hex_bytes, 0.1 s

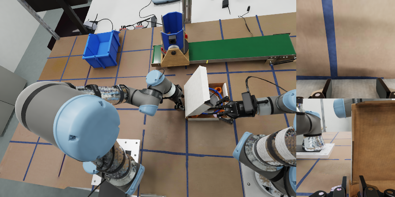R 142 728 246, -98 21 6, 6 -1 100, 22. L 25 831 348, 37 93 -2, 6 0 100, 70. Camera 859, -20 89 42, 98 22 0

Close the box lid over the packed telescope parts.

7FB8067F4800800800C0180080080080080080033B
